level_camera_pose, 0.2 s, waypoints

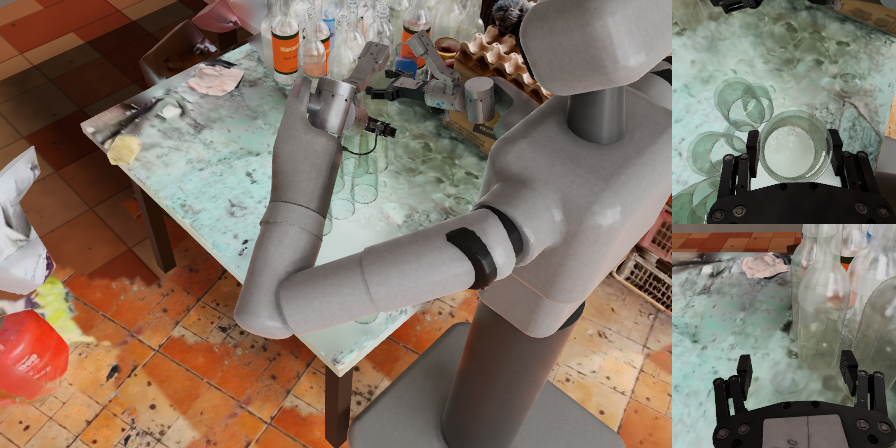R 117 980 1247, -76 28 59, 62 2 79, 70. L 84 866 969, 32 70 63, 91 -4 -42, 53. Camera 1176, 1 76 64, 100 -2 0
R529745562424528559562502579070 L521717492532570563591496458053

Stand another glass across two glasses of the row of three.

L516710499529571564591500459042
